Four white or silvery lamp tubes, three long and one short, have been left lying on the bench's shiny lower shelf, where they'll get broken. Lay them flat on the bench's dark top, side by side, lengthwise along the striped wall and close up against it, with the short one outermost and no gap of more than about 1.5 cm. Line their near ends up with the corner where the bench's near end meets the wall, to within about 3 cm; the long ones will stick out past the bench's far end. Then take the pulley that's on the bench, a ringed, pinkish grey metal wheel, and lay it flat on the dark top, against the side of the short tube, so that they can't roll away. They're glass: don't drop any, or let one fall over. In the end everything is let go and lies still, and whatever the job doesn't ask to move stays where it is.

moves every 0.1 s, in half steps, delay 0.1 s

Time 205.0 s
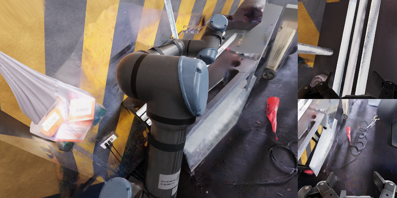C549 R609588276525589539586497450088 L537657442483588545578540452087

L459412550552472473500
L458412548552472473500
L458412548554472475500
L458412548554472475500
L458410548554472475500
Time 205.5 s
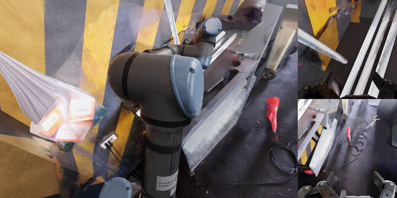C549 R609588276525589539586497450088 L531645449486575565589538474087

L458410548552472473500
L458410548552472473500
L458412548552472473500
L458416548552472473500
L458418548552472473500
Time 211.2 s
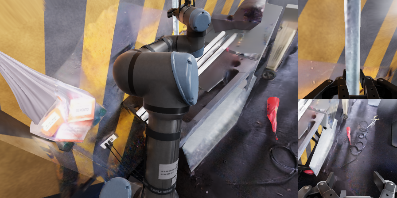C549 R609588276525589539586497450088 L516592475479519596597514519032

L509488489
L507490491498502504490
L507492491
L505492491498502502490
L505492491
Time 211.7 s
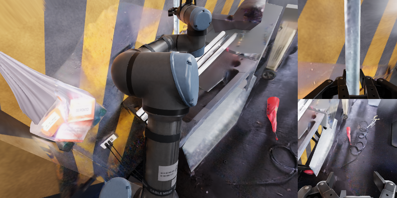C549 R609588276525589539586497450088 L517591474480520596597516517032

L505492491498504502490
L507490491
L507490491498504504490
L505490491
L505492491
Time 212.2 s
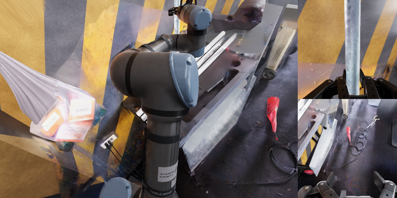C549 R609588276525589539586497450088 L518591473481521596597518515032

L503492494
L504494496
L502494496
L502494498
L502494498
L502496498
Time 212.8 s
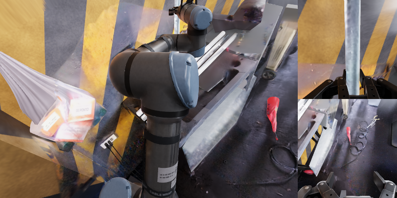C549 R609588276525589539586497450088 L518590472481521596597519515032

hold
hold
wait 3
L507500491496502504490
L514498483493506507490
L520498474491508511490
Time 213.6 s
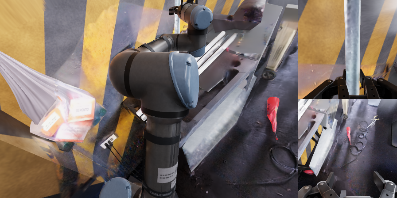C549 R609588276525589539586497450088 L519590472482521596597519514032

L525500467489510513490
L527502465487510513490
L529504463487510513490
L530506461487512513490
L530506461485512515490
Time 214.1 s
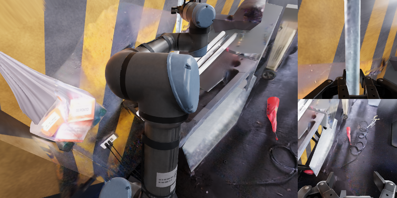C549 R609588276525589539586497450088 L522590467485525595596526509032

L527506465487510513490
L525510465487510513490
L525512465487510511490
L525516463487510511490
L526518461487510511490
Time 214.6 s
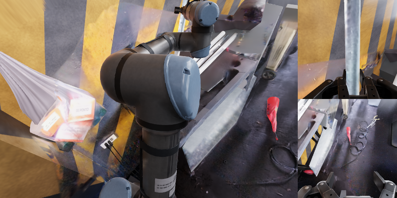C549 R609588276525589539586497450088 L526591462488531594594533501032

L526518461485510511490
L526518459485508511490
L521514468489506509490
L519518468489506509490
L519520470487506509490
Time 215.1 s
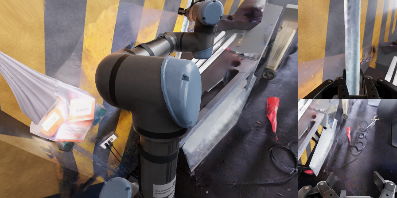C549 R609588276525589539586497450088 L530593456490537592592538495032

L519524468487508509490
L519526466485508509490
L521528464485508509490
L520528462485508509490
L517524468487506509490
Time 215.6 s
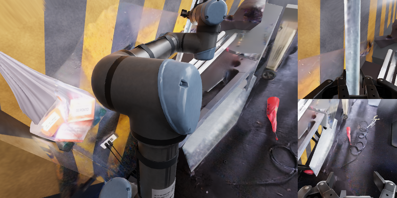C549 R609588276525589539586497450088 L533597451492543590590542489032

L515526468487506507490
L515528468485506508490
L515530466485508508490
L515532466485508508490
L515534464485508508490
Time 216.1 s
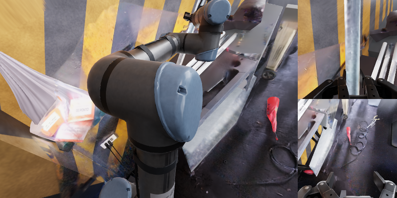C549 R609588276525589539586497450088 L535601446493549587588545482032

L513534465485506508490
L513532467485506508490
L511534469485506508490
L509534469485506508490
L509536469485506508490
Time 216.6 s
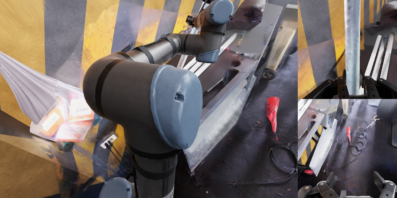C549 R609588276525589539586497450088 L537605441494555583585546476032

L509538467485506508490
L509540467484506506490
L509540467484506506490
L507540467482506506490
L505532473486504505490
